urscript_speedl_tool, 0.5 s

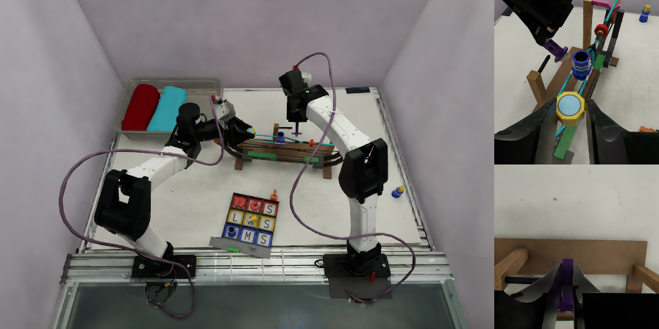R 165 779 647, 14 77 62, 99 -9 -11, 10. L -6 704 535, 97 5 25, 25 1 -97, 25. Camera 944, -2 86 51, 100 2 0

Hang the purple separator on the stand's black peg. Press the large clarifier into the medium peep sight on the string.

speedl(in_tool([0.000, 0.000, 0.000, 0.00, 0.00, 0.00]), a=5) # right
rq_move(255) # right
speedl(in_tool([0.000, 0.000, 0.000, 0.00, 0.00, 0.00]), a=5) # left
rq_move(255) # left
